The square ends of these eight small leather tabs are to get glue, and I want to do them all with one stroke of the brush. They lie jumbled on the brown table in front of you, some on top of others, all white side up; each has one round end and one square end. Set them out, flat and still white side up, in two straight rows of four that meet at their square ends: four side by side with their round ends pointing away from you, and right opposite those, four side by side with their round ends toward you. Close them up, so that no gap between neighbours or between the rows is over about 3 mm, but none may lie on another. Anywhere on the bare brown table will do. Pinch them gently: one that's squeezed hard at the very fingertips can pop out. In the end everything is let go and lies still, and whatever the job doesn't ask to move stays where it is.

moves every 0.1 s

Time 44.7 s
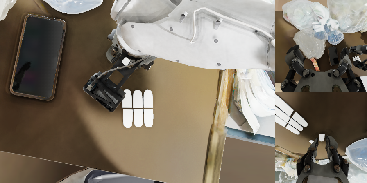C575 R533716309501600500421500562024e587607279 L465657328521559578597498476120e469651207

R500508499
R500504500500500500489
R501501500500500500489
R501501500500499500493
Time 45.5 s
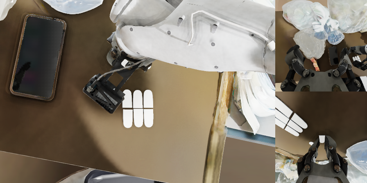C575 R533717309500600500421500561016e587607279 L465657328521559578597498476120e469651207

R501492501
R498487490501490500500
R495485479501479500500
R492491463500465500500
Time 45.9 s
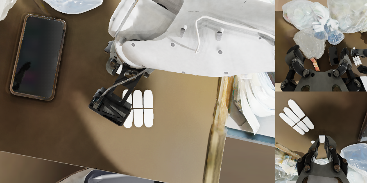C575 R531713303500600501409499542016e588602280 L465657328521559578597498476120e469651207

R491498455500456500500
R493506461499465499500
R496511475500477499500
R500509491501489500500
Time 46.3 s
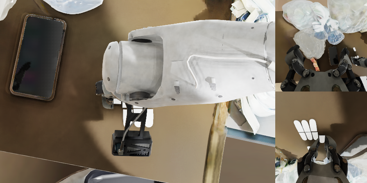C575 R528715290499600501400499499016e584598279 L465657328521559578597498476120e469651207

R501506495e503508500
R501503499e504507501
hold
hold
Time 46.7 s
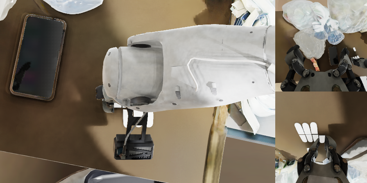C575 R528716289500600501400500498016e584600279 L465657328521559578597498476120e469651207

hold
R501501500500502500500
R502502499
R501501498
hold
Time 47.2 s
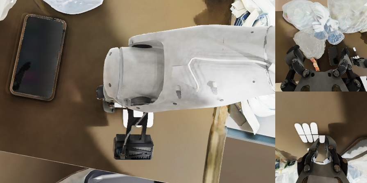C575 R529717289499600501400499499016e585600279 L465657328521559578597498476120e469651207

hold
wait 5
R500500500500501500509
R500500500500501500509
R500500500500500500506
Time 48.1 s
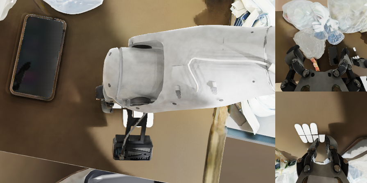C575 R528717289499600501400499500023e585600280 L465657328521559578597498476120e469651207

R501499500
R501495500
R500491502
R505489510
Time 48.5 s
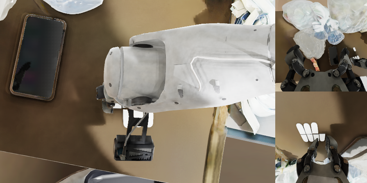C575 R529715289500600500400500500024e586598280 L465657328521559578597498476120e469651207

R511489517500499500500
R519493529501498500500
R525497536501497499500
R529500540
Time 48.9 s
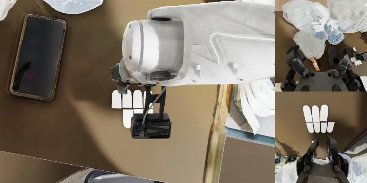C575 R536712299500600500400500496024e589595282 L465657328521559578597498476120e469651207

R528502540501498500500e515501505
R521504530e512506503
R514506519
R505505507
